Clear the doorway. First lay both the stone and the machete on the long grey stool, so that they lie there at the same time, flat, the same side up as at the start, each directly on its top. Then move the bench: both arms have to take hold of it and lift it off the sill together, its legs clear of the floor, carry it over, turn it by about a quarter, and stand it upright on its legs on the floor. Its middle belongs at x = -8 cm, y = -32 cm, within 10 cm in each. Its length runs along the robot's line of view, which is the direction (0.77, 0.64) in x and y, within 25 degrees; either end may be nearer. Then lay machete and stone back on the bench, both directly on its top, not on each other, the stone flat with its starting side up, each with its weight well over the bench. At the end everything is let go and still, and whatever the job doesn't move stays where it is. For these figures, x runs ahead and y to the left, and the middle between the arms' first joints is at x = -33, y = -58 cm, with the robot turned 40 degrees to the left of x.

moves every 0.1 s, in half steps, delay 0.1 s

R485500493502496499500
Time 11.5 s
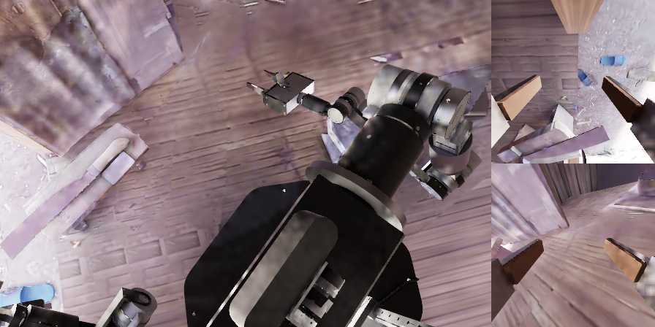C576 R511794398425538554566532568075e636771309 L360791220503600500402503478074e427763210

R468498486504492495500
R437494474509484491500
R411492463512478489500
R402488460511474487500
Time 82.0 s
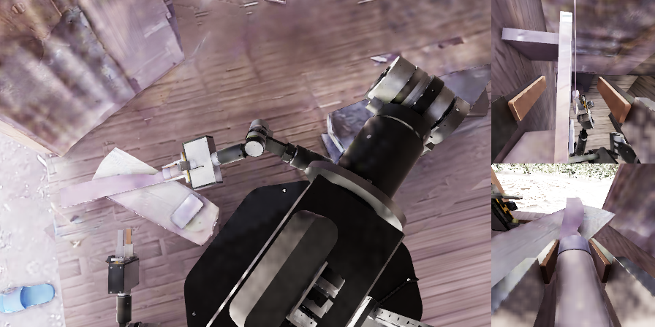C576 R443796318412544483476489596034e589785314 L412807276496487599495401487062e431779127

R500504500
hold
R500504500
R500506500
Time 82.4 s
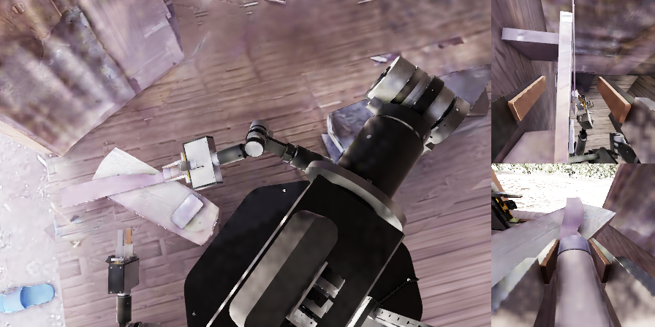C576 R443797318412544483476489596034e590785315 L412807276496487599495401487062e431779127

R501506502
hold
R500504500
R500506500
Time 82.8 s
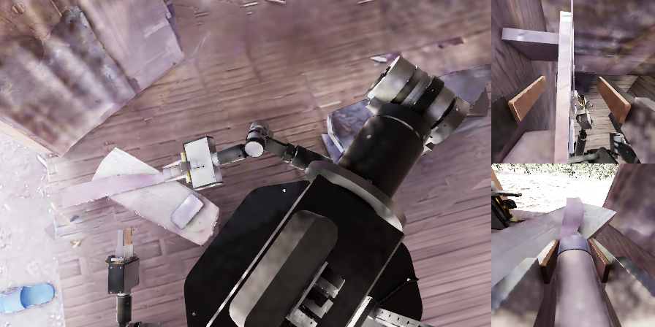C576 R443798318412544483476489596034e590785315 L412807276496487599495401487062e431779127

R500506500
R500500500
hold
hold
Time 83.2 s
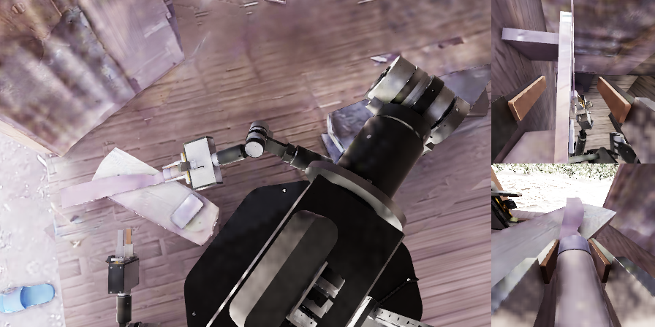C576 R443798318412543483476489596034e590785315 L412807276496487599495401487062e431779127

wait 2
R500500500500500500523
R500498500500500500523
R500498500500500500514
hold
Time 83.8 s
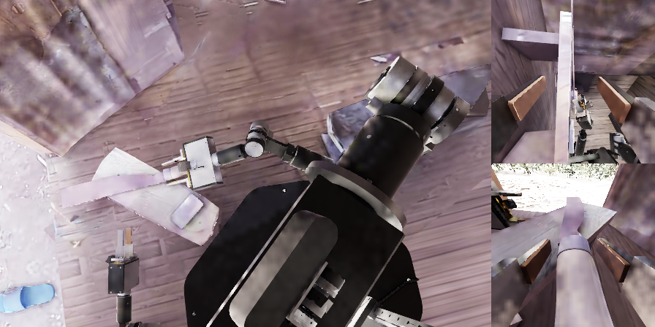C576 R443798318412544483476489596056e590785315 L412807276496487599495401487062e431779127

R499488498
R498476497
R499452496
R500434497
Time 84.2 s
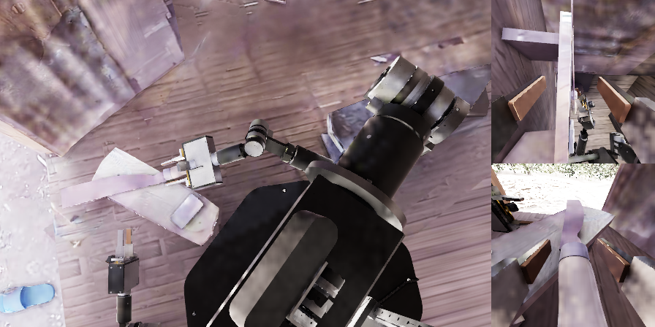C576 R443794317412544483476489596056e589785315 L412807276496487599495401487062e431779127

R516436518498494501500
R530444538498488501500
R546454560501484502500
R557460575503480500500
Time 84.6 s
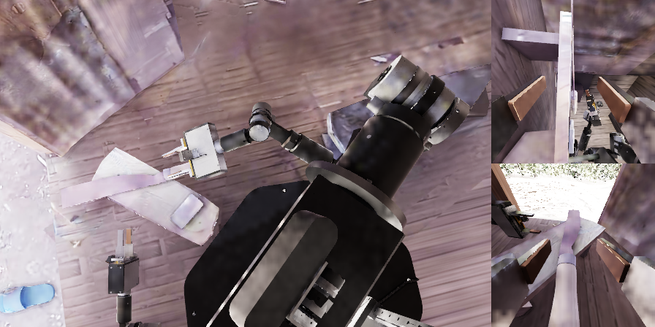C576 R446782321413544478471490595056e586785318 L412807276496487599495401487062e431779127

R560466583503478500500
R564466585501478502500
R563466583503478500500
R557466579503480500500
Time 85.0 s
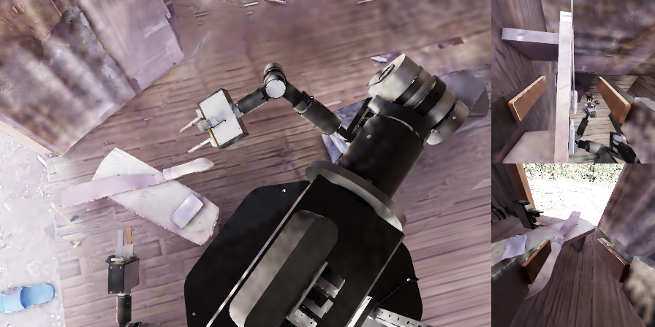C576 R462773339419543461453490588056e591785345 L412807276496487599495401487062e431779127

R542476558500486500500
R526486536500492500500e512488548
R510494517
R502500506
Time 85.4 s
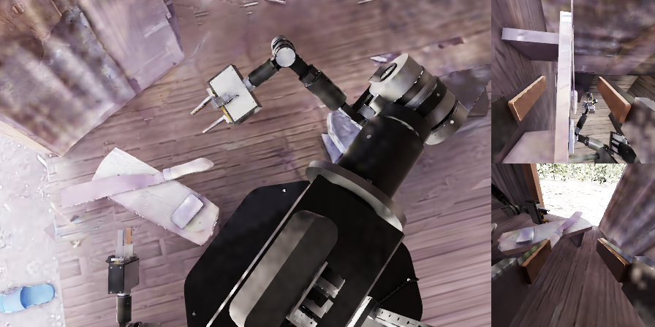C576 R470768350422543454445490583056e593782359 L412807276496487599495401487062e431779127

hold
hold
hold
hold
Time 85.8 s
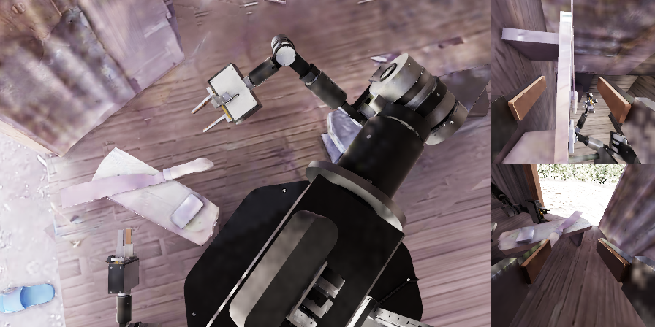C576 R470768350423543454445489583056e594782360 L412807276496487599495401487062e431779127

hold
hold
hold
hold
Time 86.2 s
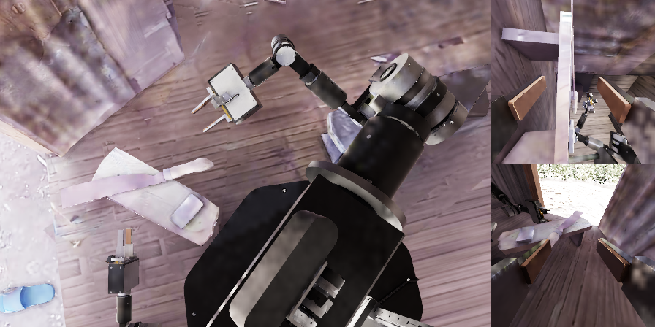C576 R470768350423543454445489583056e594782360 L412807276496487599495401487062e431779127

hold
hold
hold
hold
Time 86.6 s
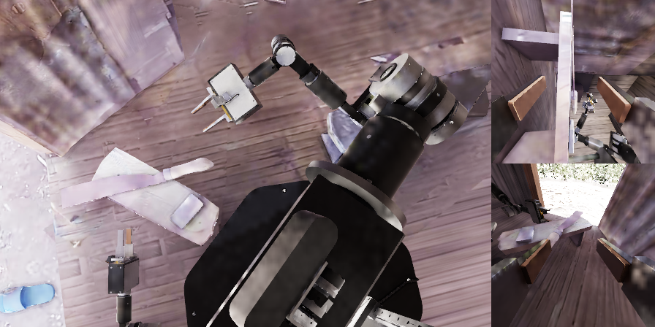C576 R470768350423543454445489583056e594782360 L412807276496487599495401487062e431779127

done
